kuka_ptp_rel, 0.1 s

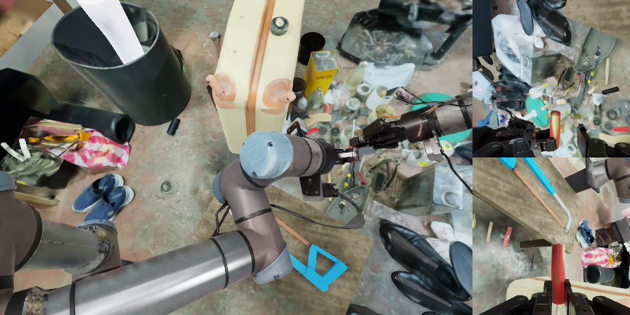R joints 76 -78 100 -87 -47 -27, 520 -204 526, -14 73 -66, 1 67 74, 16. L joints 29 -75 107 -166 -92 -68, 451 -152 571, 32 -63 -71, 1 75 -66, 50. Camera 228 31 1129, 31 13 -94, 17 -98 -8

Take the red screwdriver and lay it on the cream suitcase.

R: PTP_REL {A1 0.00, A2 -0.05, A3 0.07, A4 0.00, A5 -0.01, A6 -0.01}
R: GRIP(0.0)
L: GRIP(50.2)
